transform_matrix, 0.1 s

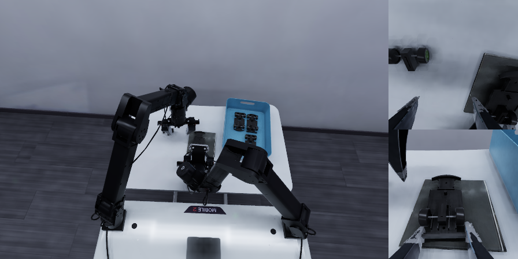R 302 24 22, 92 -2 -39, -2 -100 -1, 49. L 377 113 56, -4 2 -100, 8 -100 -3, 61. Camera -169 36 938, 54 1 -84, 4 -100 1
right matrix: 0.389 -0.019 0.921 0.302 -0.013 -1.000 -0.015 0.024 0.921 -0.006 -0.389 0.022; gripper: 0.049
left matrix: 0.996 0.083 -0.042 0.377 0.084 -0.996 0.023 0.113 -0.040 -0.026 -0.999 0.056; gripper: 0.061

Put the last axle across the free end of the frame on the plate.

right matrix: 0.404 -0.009 0.915 0.301 0.003 -1.000 -0.011 0.024 0.915 0.007 -0.404 0.016; gripper: 0.039
left matrix: 0.994 0.106 -0.015 0.395 0.107 -0.994 0.021 0.135 -0.012 -0.023 -1.000 0.058; gripper: 0.060
